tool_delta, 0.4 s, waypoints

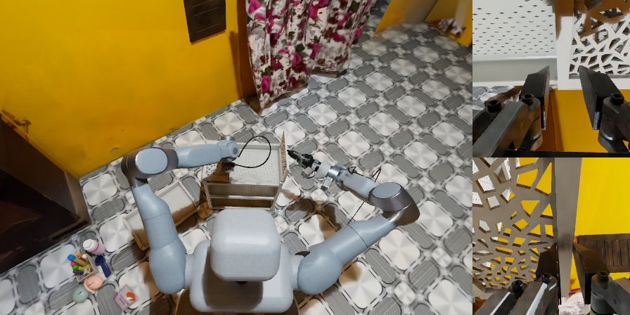R 265 1041 660, -84 1 54, -2 -100 0, 14. L -27 1113 697, 1 86 51, -100 -2 5, 25. Camera 1591, 1 86 52, 100 -1 0

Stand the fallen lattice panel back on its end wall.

R500500500500500500486 L523501539498501498501
